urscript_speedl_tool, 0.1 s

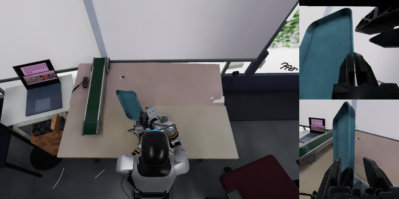R -41 943 512, -55 22 80, 83 2 56, 38. L -51 988 513, -14 -48 87, 93 -35 -4, 3. Camera 1189, 0 85 53, 100 1 0

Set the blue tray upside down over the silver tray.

speedl(in_tool([-0.006, 0.001, 0.135, 0.02, -0.02, -0.01]), a=5) # right
rq_move(147) # right
speedl(in_tool([0.000, 0.000, 0.000, 0.00, 0.00, 0.00]), a=5) # left
rq_move(255) # left
